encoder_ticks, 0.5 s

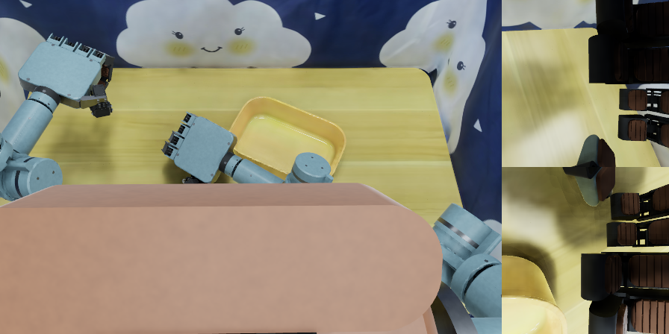R joints 140 -106 -141 -35 -37 -16 37, 435 100 26, 31 -13 -94, -80 -57 -18, 8, tips -70 -82 99, -69 -100 105, -45 -105 100, -14 -82 62, 5 -92 52. L joints -31 106 -117 120 -13 -88 31, 508 274 167, 2 15 -99, 100 9 4, 21, tips -72 82 101, -70 109 105, -48 122 106, -12 82 60, 8 91 52. Camera 8 -14 846, 44 -2 -90, -1 -100 1
3637,839,444,1644,1630,1864,2466,8,-70,-82,99,-69,-100,105,-45,-105,100,-14,-82,62,5,-92,52,1692,3252,717,3419,1898,1052,2396,21,-72,82,101,-70,109,105,-48,122,106,-12,82,60,8,91,52

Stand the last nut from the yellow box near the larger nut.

3635,829,470,1682,1641,1833,2431,7,-69,-81,99,-69,-100,105,-45,-105,99,-14,-81,62,5,-92,52,1692,3252,717,3419,1898,1052,2396,21,-72,82,100,-70,109,105,-48,122,106,-12,82,60,8,91,52
